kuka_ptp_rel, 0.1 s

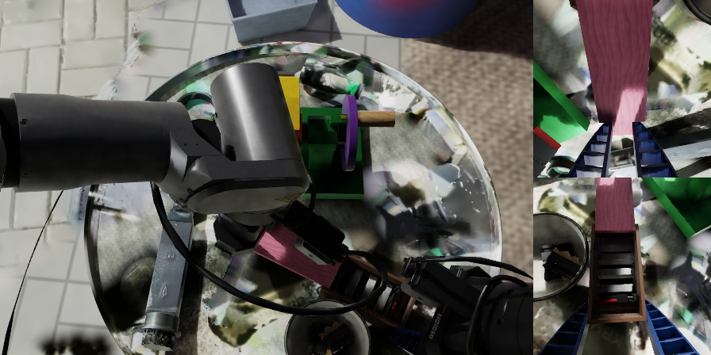R joints -52 -85 80 -132 126 -27 100, 288 -135 29, 26 53 -81, 90 -44 0, 58. L joints -101 39 -99 -91 -85 -66 -46, 382 62 48, 3 5 -100, -90 44 0, 22. Camera 126 34 797, 41 1 -91, 3 -100 0

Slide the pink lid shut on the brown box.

R: PTP_REL {A1 -0.04, A2 -0.02, A3 0.01, A4 0.03, A5 0.01, A6 -0.05, A7 -0.05}
R: GRIP(44.9)
L: PTP_REL {A1 0.52, A2 -0.19, A3 0.89, A4 -0.31, A5 -0.39, A6 -0.14, A7 -0.65}
L: GRIP(0.0)
